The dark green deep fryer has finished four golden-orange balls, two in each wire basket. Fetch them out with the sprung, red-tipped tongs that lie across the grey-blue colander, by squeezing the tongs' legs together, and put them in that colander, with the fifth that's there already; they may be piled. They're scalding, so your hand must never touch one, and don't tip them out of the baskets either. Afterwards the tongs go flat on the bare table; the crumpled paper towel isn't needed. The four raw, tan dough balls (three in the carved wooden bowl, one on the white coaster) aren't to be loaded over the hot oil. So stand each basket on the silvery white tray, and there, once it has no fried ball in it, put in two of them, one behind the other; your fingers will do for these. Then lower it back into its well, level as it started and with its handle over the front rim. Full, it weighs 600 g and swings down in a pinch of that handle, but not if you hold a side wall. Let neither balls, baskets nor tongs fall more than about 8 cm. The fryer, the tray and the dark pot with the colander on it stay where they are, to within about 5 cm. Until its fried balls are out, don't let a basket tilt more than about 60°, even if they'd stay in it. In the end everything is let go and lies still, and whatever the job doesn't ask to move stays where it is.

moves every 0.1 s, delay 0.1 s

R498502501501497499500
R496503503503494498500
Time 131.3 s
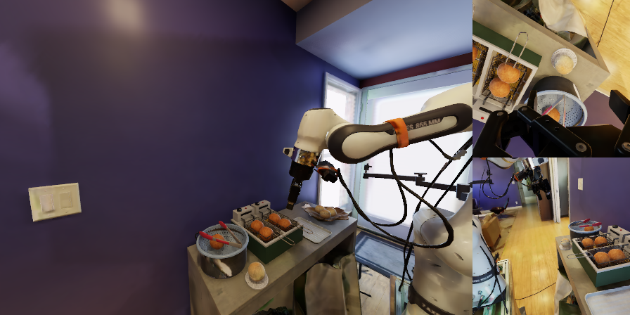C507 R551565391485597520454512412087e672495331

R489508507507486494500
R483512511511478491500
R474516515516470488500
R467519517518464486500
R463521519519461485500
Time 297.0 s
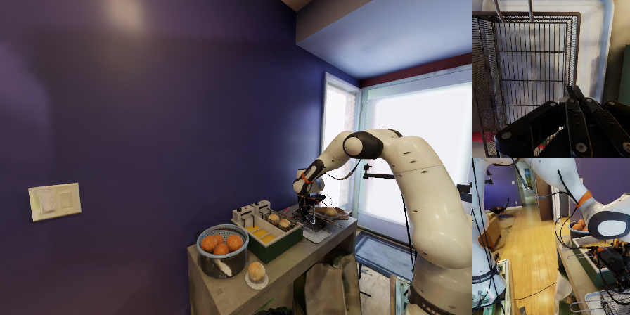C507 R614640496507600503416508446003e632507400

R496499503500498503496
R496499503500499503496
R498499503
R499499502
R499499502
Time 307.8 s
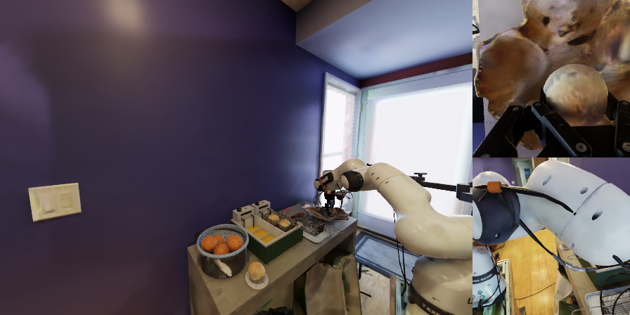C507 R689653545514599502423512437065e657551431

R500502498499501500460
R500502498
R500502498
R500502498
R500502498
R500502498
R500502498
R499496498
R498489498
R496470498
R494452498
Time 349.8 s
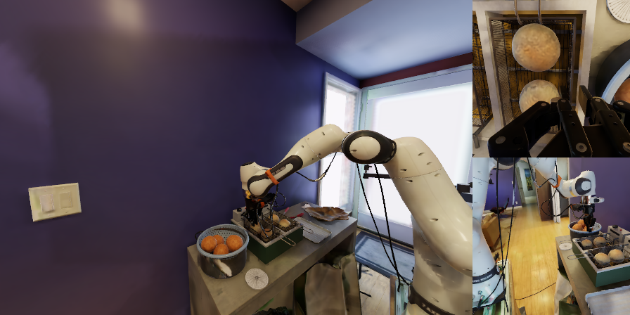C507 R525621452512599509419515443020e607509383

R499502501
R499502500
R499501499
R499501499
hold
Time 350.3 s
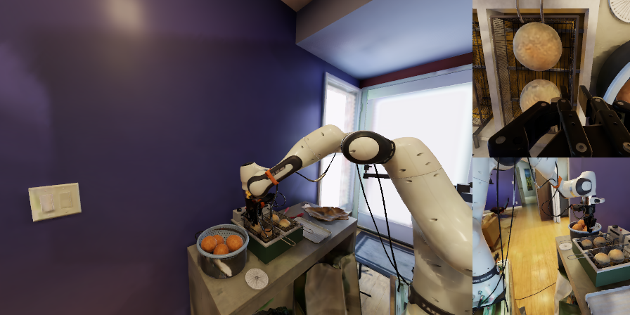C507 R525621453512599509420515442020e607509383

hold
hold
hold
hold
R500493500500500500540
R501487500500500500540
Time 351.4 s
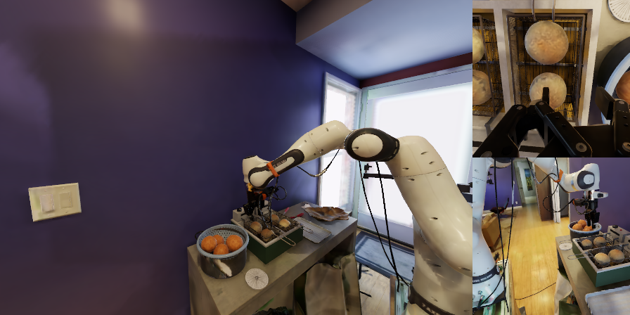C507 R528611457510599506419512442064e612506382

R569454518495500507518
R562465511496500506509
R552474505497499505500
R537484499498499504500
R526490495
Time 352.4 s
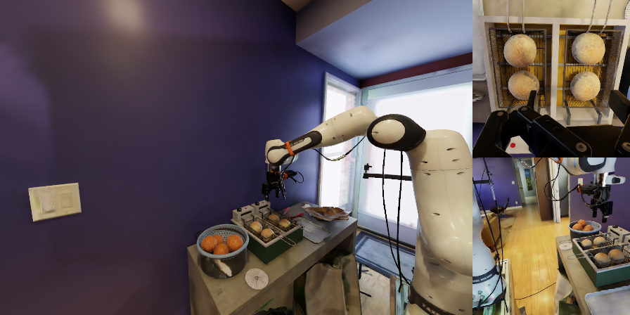C507 R552593468500600500419500441087e628497378

R507499493
R507499494
R505498496
R502499498
hold
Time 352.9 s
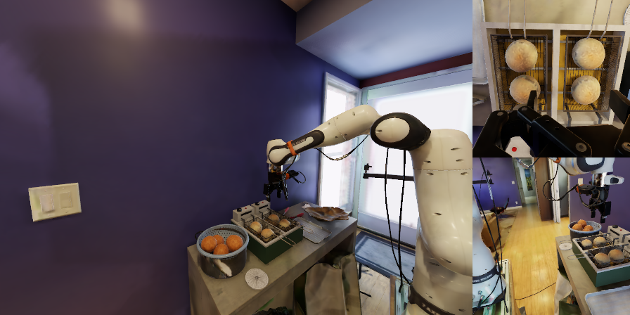C507 R555593465500600499419500441087e629496377

R497501501
R497502503
R497502503
R498501503
R498501502
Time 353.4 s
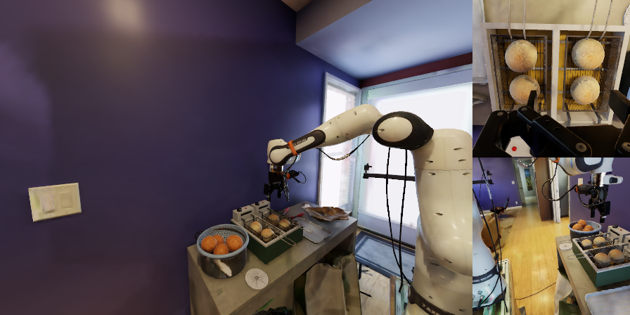C507 R554593465500600500419500441087e630496376

R499501502
R499501502
R499501502
R499501502
R499501502
R499501502
R499501501
R499500501
hold
R499499501
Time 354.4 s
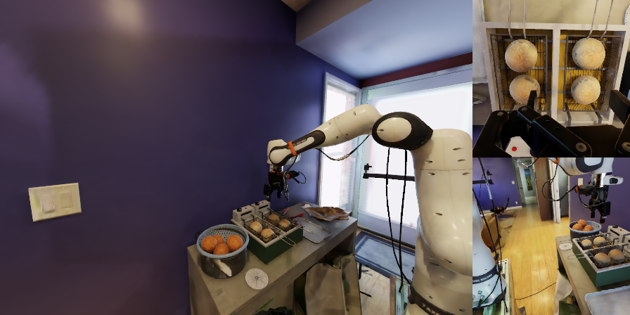C507 R554593465500600500419500441087e630496377

R499499501
R499499501
hold
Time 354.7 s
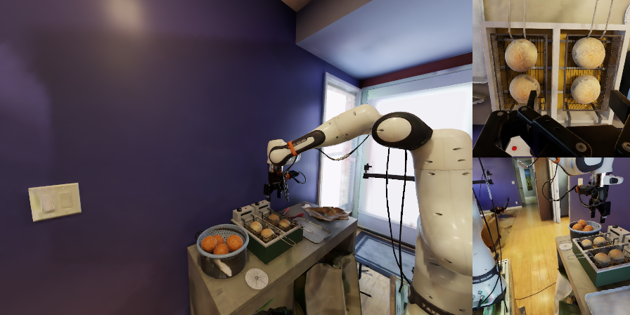C507 R554593466500600500419500441087e630496377

done
